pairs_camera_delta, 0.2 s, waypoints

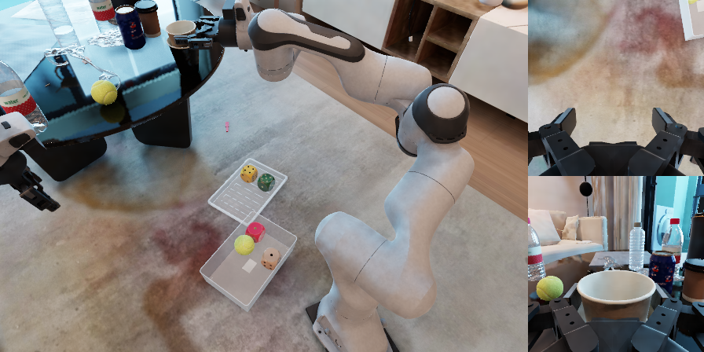R -219 -384 905, -99 -4 12, 11 -75 65, 75. L -479 39 739, 9 49 87, 70 59 -40, 85. Camera 973, 0 -65 -76

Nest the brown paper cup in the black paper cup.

R: position x=+1 y=+2 z=+1 rotation rx=+0.2 ry=-0.2 rz=+0.2 grip=+1 | L: position x=+7 y=-32 z=+3 rotation rx=+2.1 ry=-2.6 rz=-5.0
